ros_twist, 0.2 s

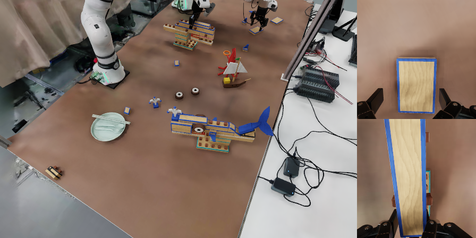R 289 24 158, -22 -3 -98, 2 -100 2, 42. L 655 436 28, -2 1 -100, 89 -46 -2, 87. Camera 838 -1160 901, -28 50 -82, 88 48 -1

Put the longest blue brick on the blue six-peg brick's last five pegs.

right_twist: {linear: {x: -0.006, y: -0.001, z: 0.013}, angular: {x: 0.04, y: -0.35, z: 0.03}}
right_gripper: {position: 0.042}
left_twist: {linear: {x: 0.000, y: -0.001, z: -0.026}, angular: {x: 0.00, y: 0.00, z: 0.00}}
left_gripper: {position: 0.088}
